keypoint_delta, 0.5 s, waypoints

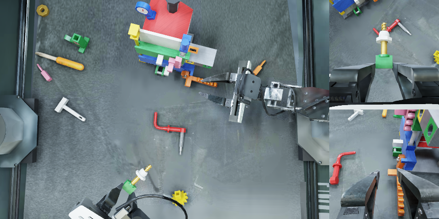R 98 628 108, -91 38 19, 18 -6 98, 27. L -90 524 -136, 23 81 53, 68 26 -68, 25. Camera 719, -1 100 8, 100 1 0

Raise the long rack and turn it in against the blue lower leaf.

R518539520510518515515522505 L500500500483494517518507483
